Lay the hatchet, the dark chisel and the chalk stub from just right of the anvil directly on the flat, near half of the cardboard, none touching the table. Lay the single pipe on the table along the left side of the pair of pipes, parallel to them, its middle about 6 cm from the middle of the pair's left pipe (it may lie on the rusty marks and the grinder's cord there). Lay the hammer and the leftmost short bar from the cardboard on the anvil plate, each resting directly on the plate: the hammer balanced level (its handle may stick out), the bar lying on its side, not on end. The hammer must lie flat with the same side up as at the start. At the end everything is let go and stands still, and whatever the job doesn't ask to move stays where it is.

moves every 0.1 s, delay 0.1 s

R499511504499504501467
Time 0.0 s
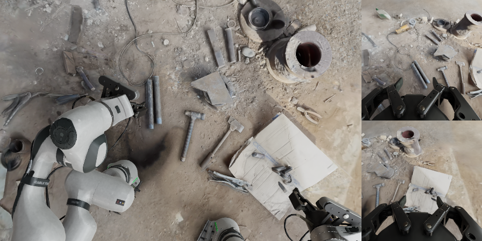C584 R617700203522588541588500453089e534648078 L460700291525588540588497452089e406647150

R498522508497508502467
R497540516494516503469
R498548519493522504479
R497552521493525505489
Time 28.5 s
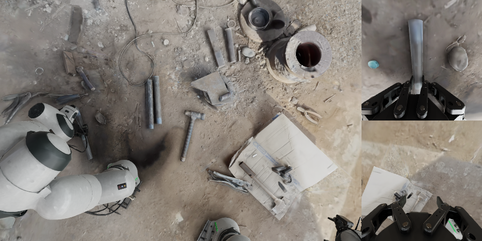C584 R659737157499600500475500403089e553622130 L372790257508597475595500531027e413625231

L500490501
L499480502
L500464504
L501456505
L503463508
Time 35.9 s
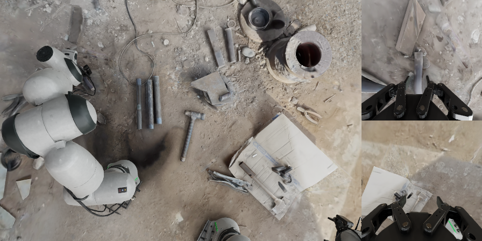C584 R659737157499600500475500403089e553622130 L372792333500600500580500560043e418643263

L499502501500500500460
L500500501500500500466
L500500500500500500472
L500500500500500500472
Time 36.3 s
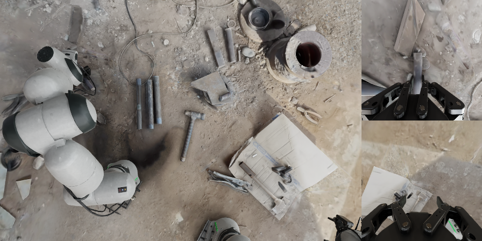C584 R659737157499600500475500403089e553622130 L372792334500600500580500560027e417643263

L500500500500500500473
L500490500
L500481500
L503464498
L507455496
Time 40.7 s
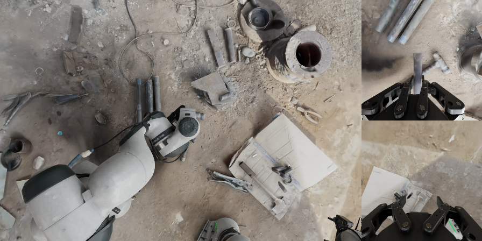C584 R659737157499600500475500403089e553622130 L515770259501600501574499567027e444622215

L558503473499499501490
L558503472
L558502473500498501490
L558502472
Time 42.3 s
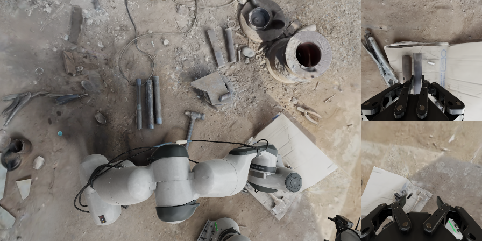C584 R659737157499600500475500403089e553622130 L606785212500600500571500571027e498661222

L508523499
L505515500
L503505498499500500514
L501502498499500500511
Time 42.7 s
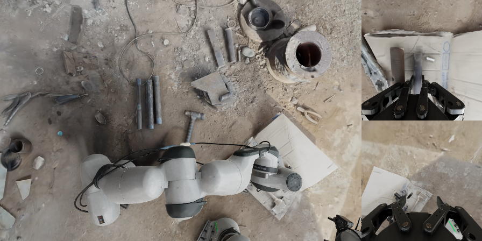C584 R659737157499600500475500403089e553622130 L609792212500600501571500571030e503670220

L501502498499499500511
L499503499
L499503499
L499503499
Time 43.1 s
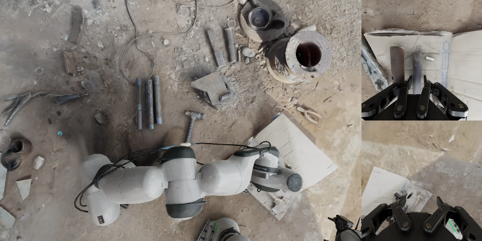C584 R659737157499600500475500403089e553622130 L609792212500600500570500571038e503670220

L499502499
hold
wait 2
L500487500
L500474500
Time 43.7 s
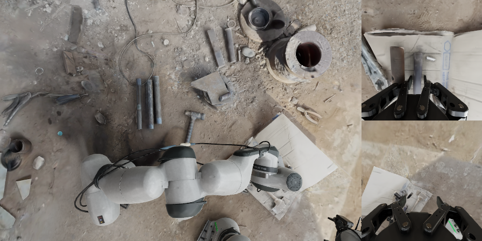C584 R659737157499600500475500403089e553622130 L609792212500600500570500571038e501667220

L489455506500505500500
L479446511500510501500
L460458522500514500500
L449473530500516500500
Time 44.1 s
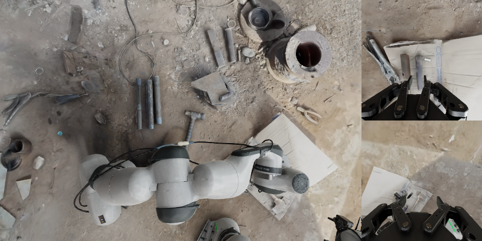C584 R659737157499600500475500403089e553622130 L602771217500600501579500561038e493655222

L440494533499516500517
L441500534499517500517
L442503532500518500514
L443504532500519499506
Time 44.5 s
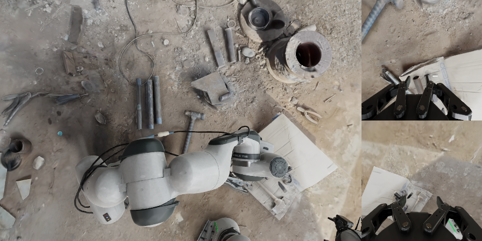C584 R659737157499600500475500403089e553622130 L575771234499600500594501535055e476639227

L442504533499519499500
L442504534499519499500
L442504533500519500500
L443503532500519500500
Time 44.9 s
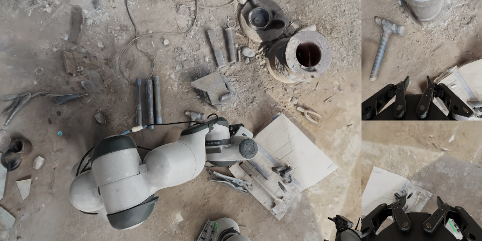C584 R659737157499600500475500403089e553622130 L553772247500600500600500510056e465631228

L443504532500518500500
L443504534500517499500
L446504532500515499500
L449503530499513499500
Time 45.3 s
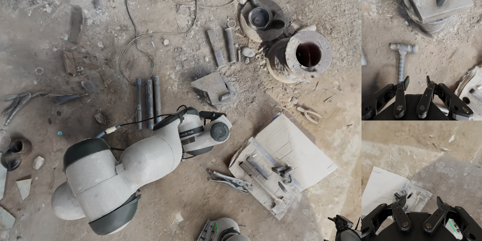C584 R659737157499600500475500403089e553622130 L530774262500600500599500484056e454627227

L463502522500509500500
L474502515500505500500
L490501504
L496500501
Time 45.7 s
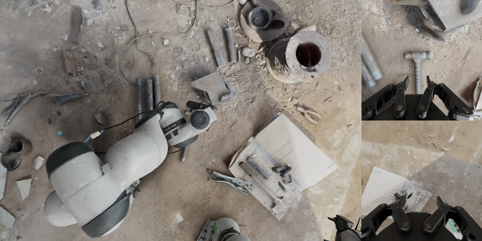C584 R659737157499600500475500403089e553622130 L518775269500600500597500475056e450625226

hold
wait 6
L499513499
L497526498
L498541498
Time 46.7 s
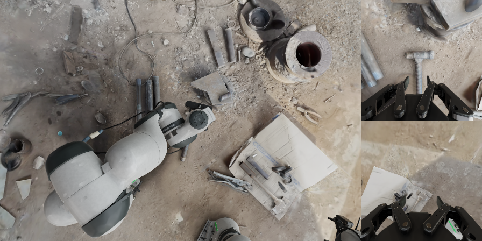C584 R659737157499600500475500403089e553622130 L517779268500600500597500475056e452627229

L499543500
L501532501501499500460
L502521502501499500460
L502507502501500500460
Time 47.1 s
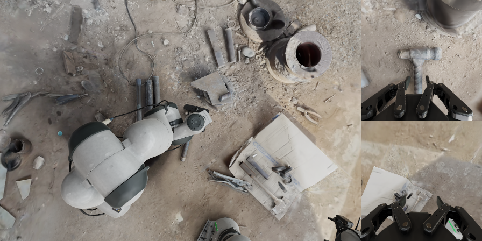C584 R659737157499600500475500403089e553622130 L517794267500600500597500476039e459632238

L501502502500500500460
L501500502500500500466
L502500502500500500472
L502500502500500500472
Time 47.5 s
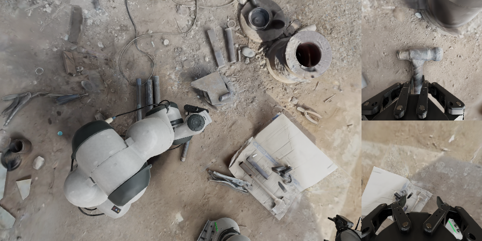C584 R659737157499600500475500403089e553622130 L517794267499600500597500476028e460633239

L502500502500500500472
L502500502
L502500502
L502500502
L502500502
L502492502
L502484502
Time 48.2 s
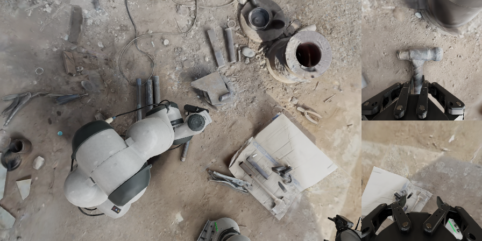C584 R659737157499600500475500403089e553622130 L517794267499600500597501476028e459632237

L502467502
L501454502
L500446501
L499446500
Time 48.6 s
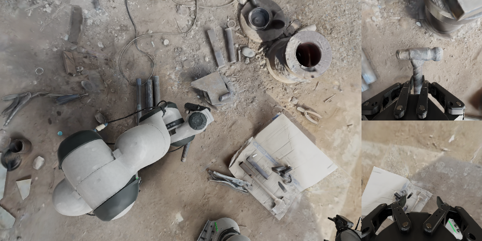C584 R659737157499600500475500403089e553622130 L517777268499600500597501476028e451626227

L504449506
L507452511
L509465514
L508476513
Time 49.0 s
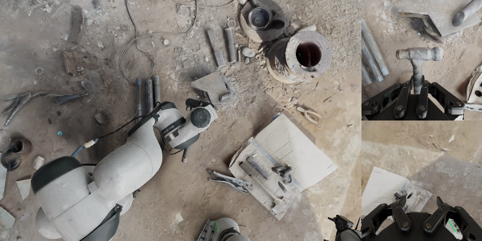C584 R659737157499600500475500403089e553622130 L519762271500600500597500476028e445622217

L504488508
L502493504
L502494502
L502494502
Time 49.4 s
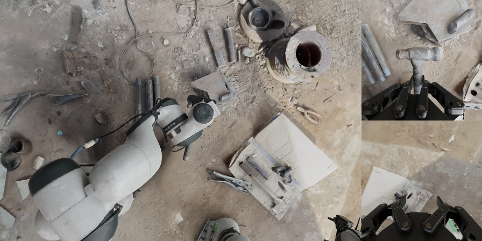C584 R659737157499600500475500403089e553622130 L520760272499600499597501476028e444622216

L502493502
L502493502
L501495502
L500498501
hold
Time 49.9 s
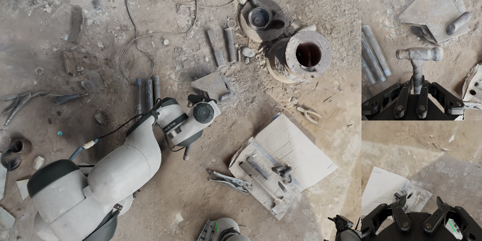C584 R659737157499600500475500403089e553622130 L520759272499600500597500476028e444622216

hold
L506494510500496499490
L512488519500492498490
L522483534500485497490
L526483541500478496490
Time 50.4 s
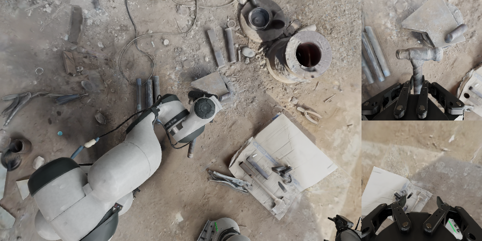C584 R659737157499600500475500403089e553622130 L525754280503600500599497489028e445623220

L530489547500475496490
L530494548501475496490
L528509545501477497490
L527519542502479497490
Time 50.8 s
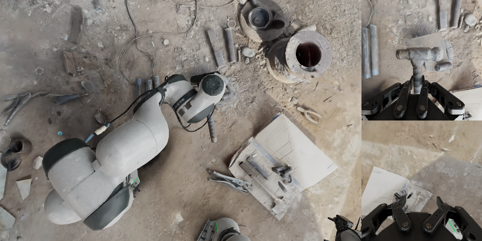C584 R659737157499600500475500403089e553622130 L538753301509600503595490530028e452628233

L518529527501488499490
L512530515501496500490
L504521504
L503513503
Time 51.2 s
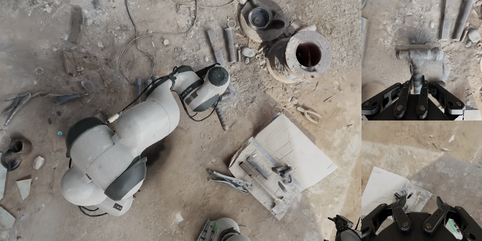C584 R659737157499600500475500403089e553622130 L542764307509599504592490537028e457633242

L501505502501500499514
L501502501500500500512
L501501500500500500512
L499505498500500500506
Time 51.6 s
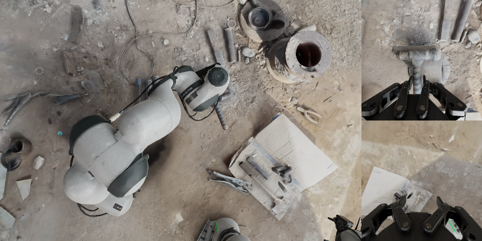C584 R659737157499600500475500403089e553622130 L543762309510599505592489537040e458634243

L497511495
L497511496
L499506499
L499502500
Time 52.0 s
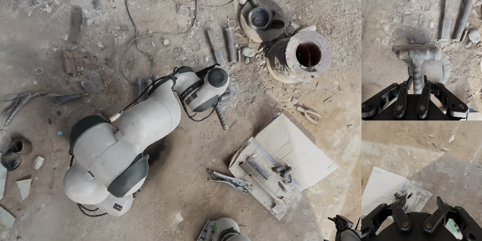C584 R659737157499600500475500403089e553622130 L543765308510599505592489537040e458634243

hold
L499502499
hold
hold
hold
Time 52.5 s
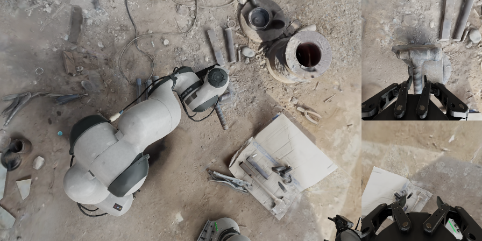C584 R659737157499600500475500403089e553622130 L543765307510599505592489537040e457634242

hold
L499488499
L498476499
L496456493
L496446488
L500447478499501500540
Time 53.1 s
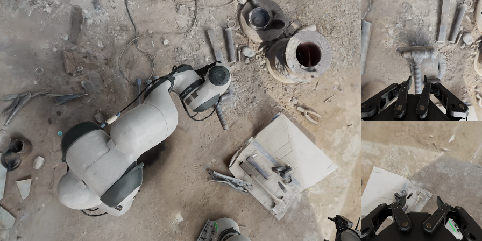C584 R659737157499600500475500403089e553622130 L542749306510599506592488537040e454629235

L503453472499501501540
L505470474499500500540
L504480481499500500537
L501494491499500500528
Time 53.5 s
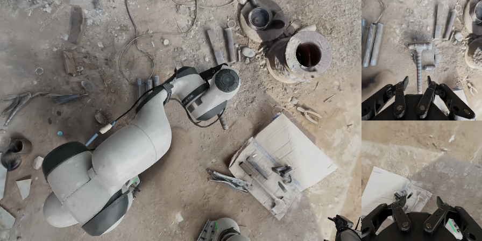C584 R659737157499600500475500403089e553622130 L544734296510599505592489536069e449625226

L500499497499500500520
L500500499499500500511
hold
hold
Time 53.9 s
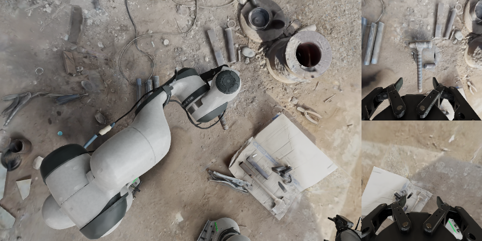C584 R659737157499600500475500403089e553622130 L544734296510599505592489537089e448624225

hold
hold
hold
hold
